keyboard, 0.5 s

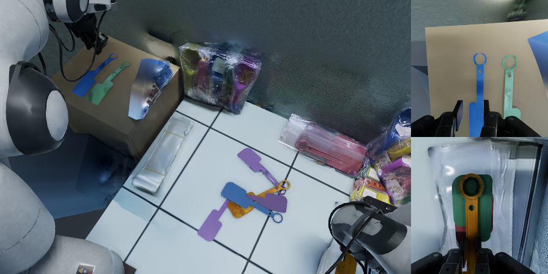R 427 919 123, -4 100 -2, 91 3 -41, 15. L -358 704 699, -10 99 10, 85 14 -50, 32. Camera 954, 0 88 47, 100 0 0

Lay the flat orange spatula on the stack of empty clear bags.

R> f2 s1 x14
